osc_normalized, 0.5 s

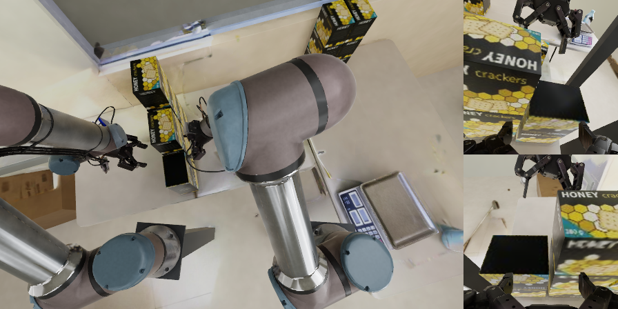R 382 218 313, -14 62 -77, 98 21 -1, 88. L 344 388 312, -7 -68 -73, -95 -19 27, 88. Camera 83 1 1175, 29 4 -96, -1 -100 -4

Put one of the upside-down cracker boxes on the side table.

[-0.143, -0.019, -0.084, 0.000, 0.000, 0.000, -1.00, -0.136, -0.049, -0.083, -0.001, 0.033, -0.001, -1.00]
